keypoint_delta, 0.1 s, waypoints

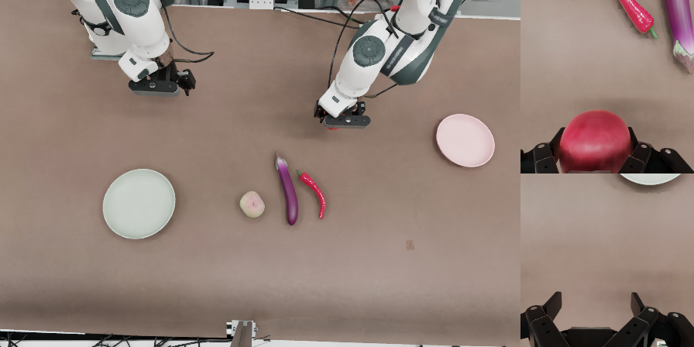R -246 868 536, 0 100 0, -100 0 4, 89. L 252 934 484, 1 100 1, -100 1 3, 77. Camera 1048, 2 95 31, 100 -2 0

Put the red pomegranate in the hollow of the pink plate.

R500500500500501500500500499 L563498494538500497458501499
